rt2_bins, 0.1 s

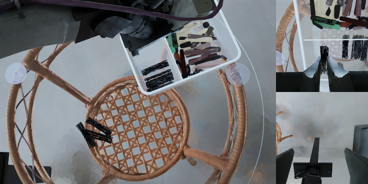R 275 -439 323, 50 0 -87, 2 -100 1, 87. L 256 13 71, 22 -35 -91, -93 -36 -9, 10. Camera 13 -29 700, 21 9 -97, 2 -100 -9

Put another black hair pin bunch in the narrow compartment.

0 128 128 128 128 128 128 0 128 128 120 131 129 128 255
